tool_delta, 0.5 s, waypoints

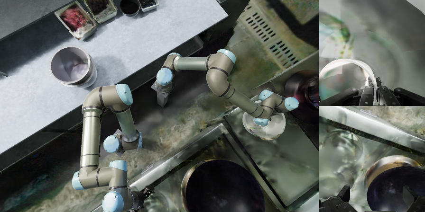R -59 936 -336, 39 88 -27, 61 -3 79, 88. L 789 1252 155, 0 99 -10, -5 10 99, 6. Camera 1348, 0 98 18, 100 0 0

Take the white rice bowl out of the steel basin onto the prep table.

L501484341500500500494
